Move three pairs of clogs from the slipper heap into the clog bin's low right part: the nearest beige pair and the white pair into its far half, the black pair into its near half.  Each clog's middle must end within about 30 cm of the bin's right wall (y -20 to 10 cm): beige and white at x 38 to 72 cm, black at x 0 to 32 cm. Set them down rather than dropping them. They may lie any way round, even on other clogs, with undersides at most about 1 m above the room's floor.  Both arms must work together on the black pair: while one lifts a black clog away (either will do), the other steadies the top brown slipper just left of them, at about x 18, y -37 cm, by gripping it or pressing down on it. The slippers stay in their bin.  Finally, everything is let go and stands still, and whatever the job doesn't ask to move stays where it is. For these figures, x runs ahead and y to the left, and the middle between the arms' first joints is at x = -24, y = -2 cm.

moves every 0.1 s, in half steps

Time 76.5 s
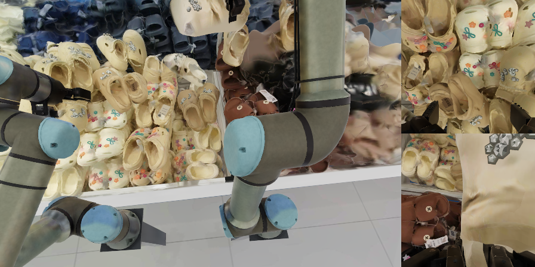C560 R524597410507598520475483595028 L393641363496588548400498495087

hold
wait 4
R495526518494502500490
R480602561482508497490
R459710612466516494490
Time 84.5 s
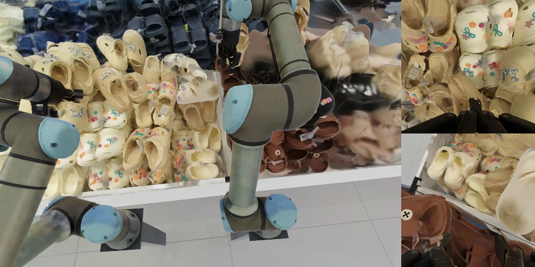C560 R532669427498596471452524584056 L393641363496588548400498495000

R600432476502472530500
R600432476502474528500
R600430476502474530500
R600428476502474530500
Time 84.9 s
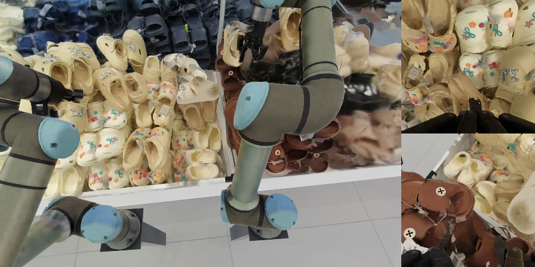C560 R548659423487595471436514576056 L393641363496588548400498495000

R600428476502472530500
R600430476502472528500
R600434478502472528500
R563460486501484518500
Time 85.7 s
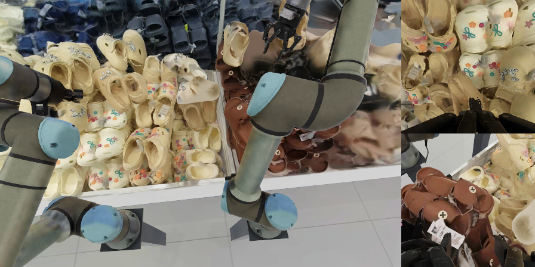C560 R569644418472590468421497561056 L393641363496588548400498495000

R500496498
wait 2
R504500498500498500500
R516506499500492502500
R532514500500484506500
R550524501497476510500
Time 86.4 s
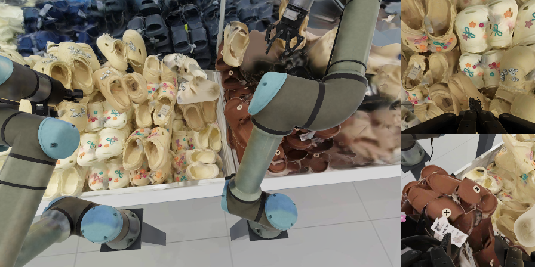C560 R573645418472590466417495555056 L393641363496588548400498495000

R564532500497472514500
R574536498497466516500
R580538495497464520500
R583540493497460522500
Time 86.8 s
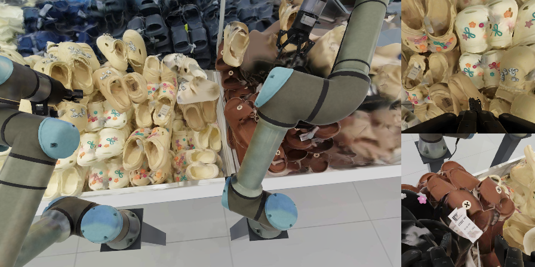C560 R586651417470586458408486536056 L393641363496588548400498495000

R585542489499462524500
R581540487499462524500
R577538487499466524500
R569534486499468524500
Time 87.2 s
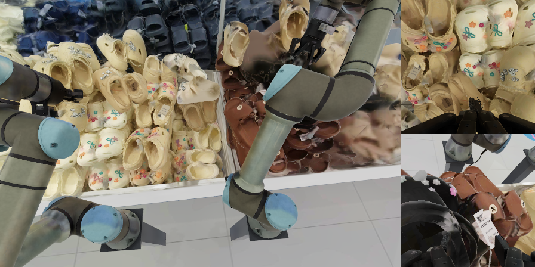C560 R599657415468582451405473516056 L393641363496588548400498495000

R559528488499474522500
R545522489499480516500
R526514494499488510500
R512508497500494504500
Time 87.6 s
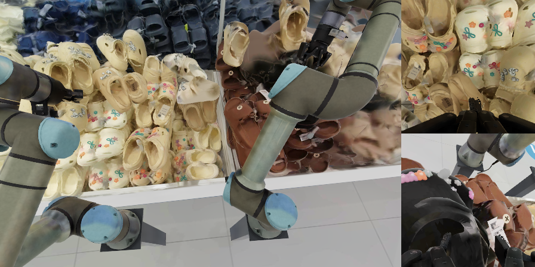C560 R608661413467578447407463503056 L393641363496588548400498495000

R504506500
R502504500
R502504502
hold
hold
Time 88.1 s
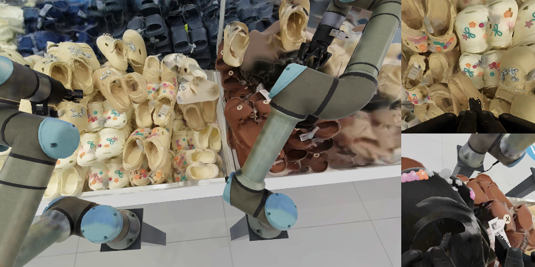C560 R608661413466578447408462503056 L393641363496588548400498495000

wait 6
L510500507500502498500
L536496528498506494500
L579494557495512488500
L623492586493516482500
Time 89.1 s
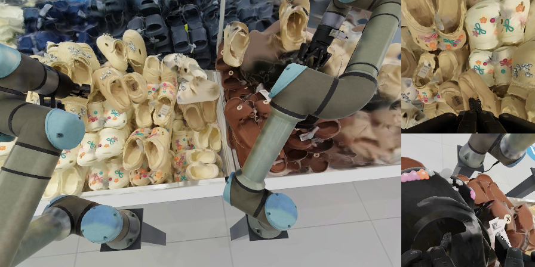C560 R608661413467578446408462503056 L402640369503589546400503500000

L666496602489522475500
L707500615486526469500
L744510615482530467500
L776522607480532467500
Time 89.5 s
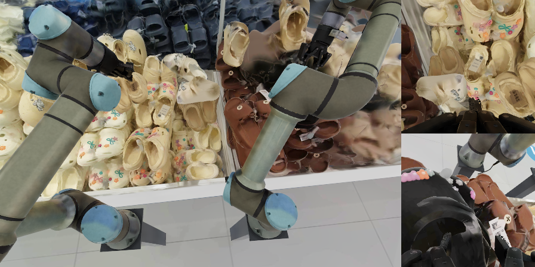C560 R608661413467578446408462503056 L442641390527590535404523515000

L801536588476534466500
L697528550483522479500
L706538535479522479500
L741552523475526476500
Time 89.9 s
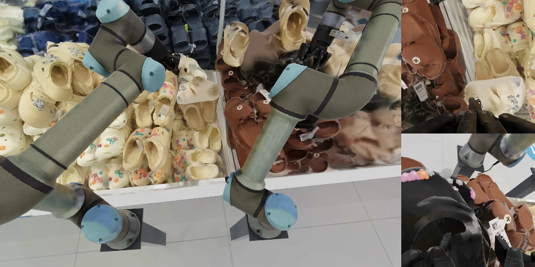C560 R608661413467578446408462503056 L477645399543588521411538525000

L711548517479522481500
L700554498479522483500
L722566479477524481500
L694560480479522483500
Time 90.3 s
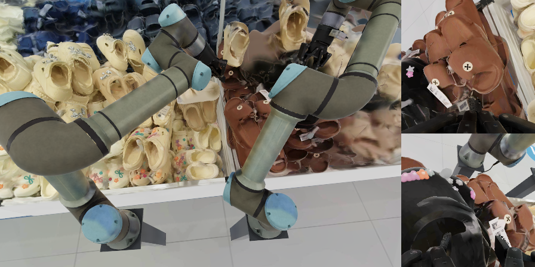C560 R608661413467578446408462503056 L527659399558581496424556532000

L670562466479518487500
L675568454477520489500
L717592431471526486500
L668580434477522489500
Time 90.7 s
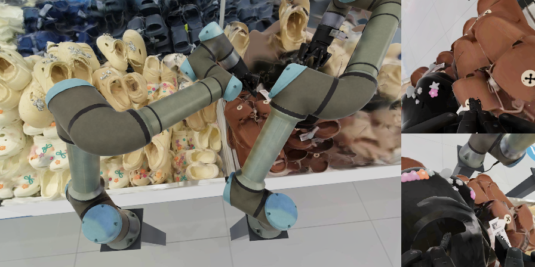C560 R608661413467578446408462503056 L560672390562574476433567532000

L624564443483516491500
L574540464490508495500
L531518484
L508504496
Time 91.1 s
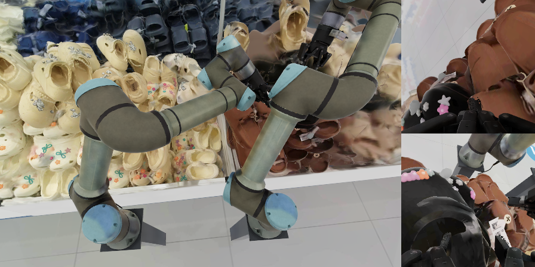C560 R608661413467578446408462503056 L573679384563571468437571531000

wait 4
L500504502
L500504502
L500506502
L500506502
